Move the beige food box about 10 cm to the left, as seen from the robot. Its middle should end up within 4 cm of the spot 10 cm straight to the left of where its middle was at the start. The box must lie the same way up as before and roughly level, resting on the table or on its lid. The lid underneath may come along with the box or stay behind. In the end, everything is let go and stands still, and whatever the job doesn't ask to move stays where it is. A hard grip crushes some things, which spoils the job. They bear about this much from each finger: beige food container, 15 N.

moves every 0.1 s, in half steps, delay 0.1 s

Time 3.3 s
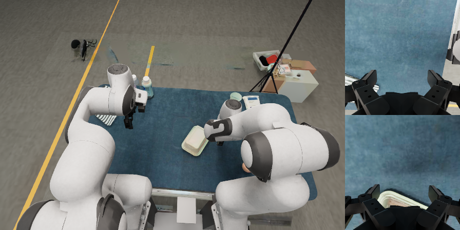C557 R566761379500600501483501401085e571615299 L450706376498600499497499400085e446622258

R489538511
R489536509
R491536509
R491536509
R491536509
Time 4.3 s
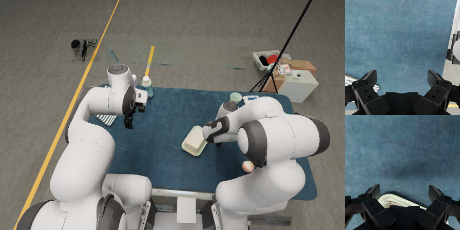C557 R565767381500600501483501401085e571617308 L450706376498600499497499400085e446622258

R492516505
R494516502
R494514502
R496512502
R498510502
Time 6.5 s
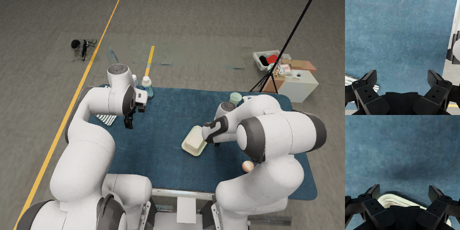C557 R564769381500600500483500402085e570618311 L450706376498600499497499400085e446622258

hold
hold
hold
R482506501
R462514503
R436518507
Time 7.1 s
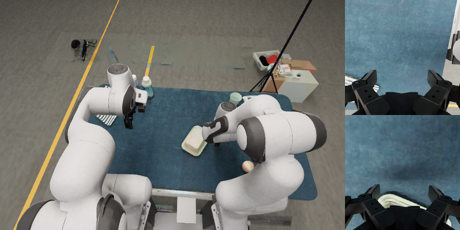C557 R563769381500600500483500402085e570618312 L450706376498600499497499400085e446622258

R415524510
R403520515
R399518520
R399512522
R407510521
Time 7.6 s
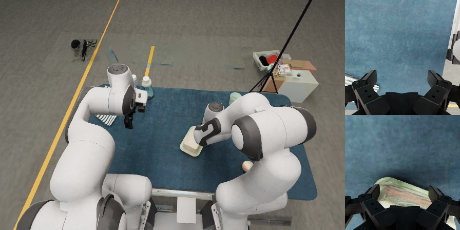C557 R546771384500600501483501402085e567619316 L450706376498600499497499400085e446622258

R433508515
R443508510
R452508508
R454506507
R456506505
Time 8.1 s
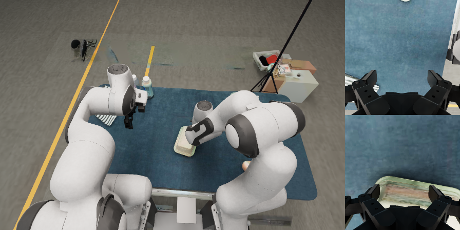C557 R535772387499600502483502402085e564621319 L450706376498600499497499400085e446622258

R462504505
R468504502
R474504502
R478506502
R478506500
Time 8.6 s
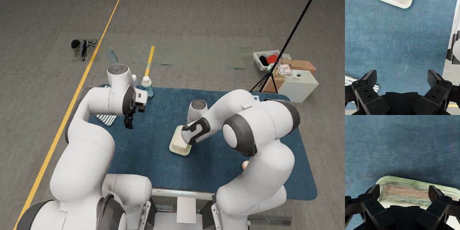C557 R529772388499600502482502402085e562622321 L450706376498600499497499400085e446622258

R478506500
R480504500
R486504499
R492504497
R496504496
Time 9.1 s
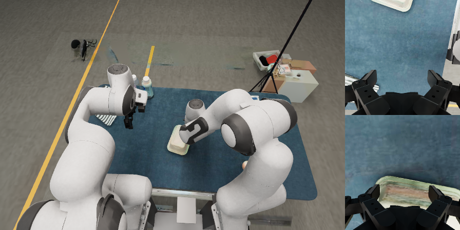C557 R526772389499600502482502402085e561623322 L450706376498600499497499400085e446622258

R498504496
R498504496
R498504496
R498502496
hold
hold
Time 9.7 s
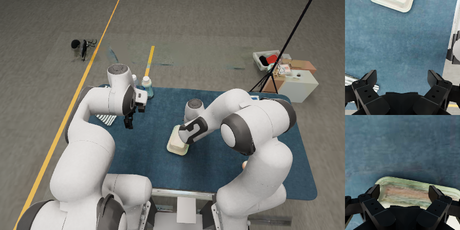C557 R526772388500600500483500402085e561623322 L450706376498600499497499400085e446622258

hold
hold
hold
hold
hold
hold
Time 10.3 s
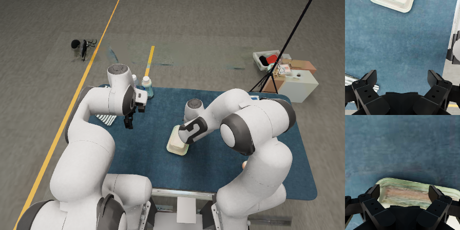C557 R526772388500600500483500402085e561623322 L450706376498600499497499400085e446622258

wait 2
R514484499
R528468500
R540436499
R550406496
R548378494
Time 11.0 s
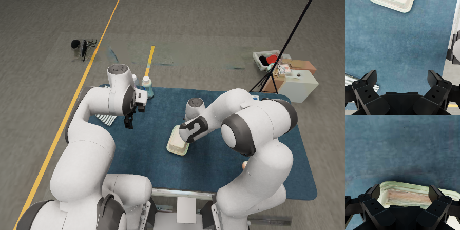C557 R529769389501600499482499402085e562621318 L450706376498600499497499400085e446622258

R541364489
R533366483
R528378478
R520418476
R516454479
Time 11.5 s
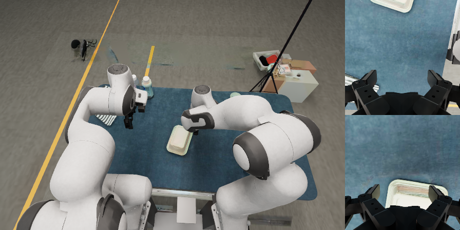C557 R534749390502600499482500402085e565616303 L450706376498600499497499400085e446622258

R512484479
R510500479
R511504481
R509500483500498506500
R507498485500498506500
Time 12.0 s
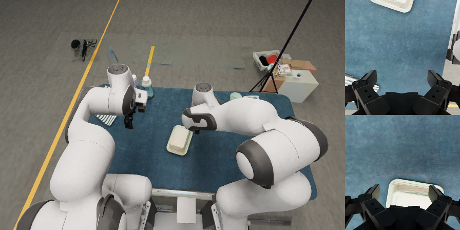C557 R535745389502600500482500402085e566615298 L450706376498600499497499400085e446622258

R507498487500498506500
R507498487
R507498487
R507498487
R507498487
R507496489
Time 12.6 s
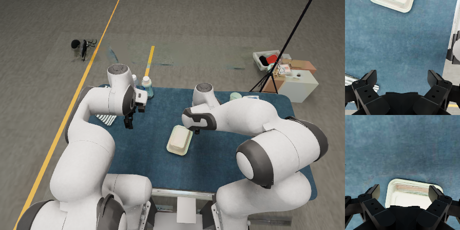C557 R535745389501600499482499402085e566615298 L450706376498600499497499400085e446622258

R505494492
R502494494
R498494496
R498496498
R496496498
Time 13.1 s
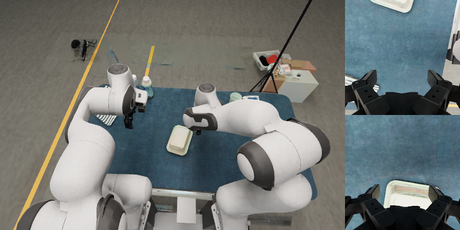C557 R536745388500600499482499402085e567615297 L450706376498600499497499400085e446622258

R496496500
R496496500
R496496500
R496496500
R496496500
R496498498
R498498496
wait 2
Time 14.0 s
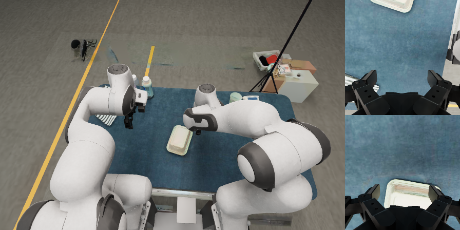C557 R536745388500600500483500402085e567615296 L450706376498600499497499400085e446622258

hold
hold
hold
hold
hold
hold
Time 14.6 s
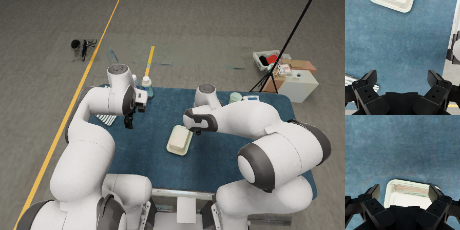C557 R536745387500600500483500402085e567615296 L450706376498600499497499400085e446622258

hold
hold
hold
hold
hold
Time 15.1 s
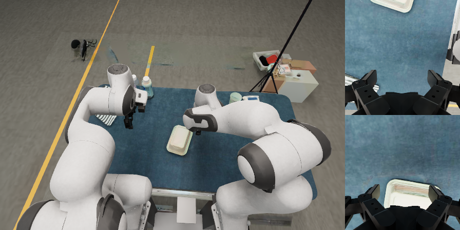C557 R536745387500600500483500402085e567615296 L450706376498600499497499400085e446622258

hold
hold
hold
hold
hold
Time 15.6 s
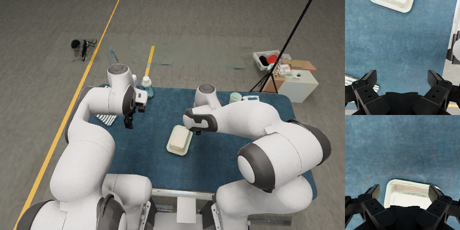C557 R536745387500600500483500402085e567615296 L450706376498600499497499400085e446622258

done
